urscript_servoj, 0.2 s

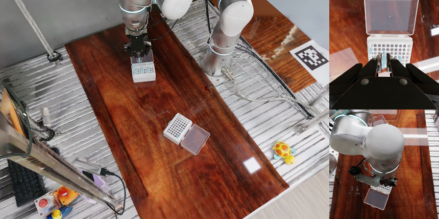R joints -26 -4 20 138 -1 52 104, 380 -147 119, 0 0 -100, -94 33 0, 9. Camera 633 541 1001, -23 -39 -89, -88 48 2
servoj([-0.4537, -0.0729, 0.3421, 2.4009, -0.0238, 0.8998, 1.8228])
rq_move(231)

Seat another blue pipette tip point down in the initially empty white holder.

servoj([-0.4518, -0.1056, 0.3379, 2.4200, -0.0421, 0.9446, 1.8367])
rq_move(254)
